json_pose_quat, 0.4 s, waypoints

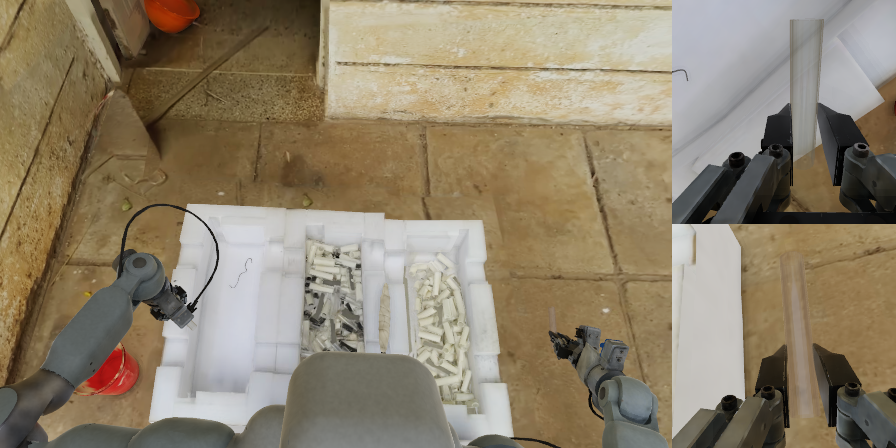R 370 -545 238, 67 9 -74, -5 -99 -16, 17. L 375 430 235, 5 -2 -100, -78 63 -5, 17. Camera -16 37 1503, 47 0 -88, 4 -100 2
{"right": {"position": [0.370, -0.545, 0.238], "rotation": [0.068, -0.931, 0.052, -0.354], "gripper": 0.017}, "left": {"position": [0.375, 0.430, 0.235], "rotation": [0.018, -0.432, 0.901, -0.019], "gripper": 0.017}}

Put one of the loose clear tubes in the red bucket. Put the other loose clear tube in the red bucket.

{"right": {"position": [0.393, -0.388, 0.284], "rotation": [0.161, -0.891, -0.129, -0.404], "gripper": 0.000}, "left": {"position": [0.304, 0.581, 0.218], "rotation": [-0.055, -0.497, 0.864, 0.063], "gripper": 0.000}}
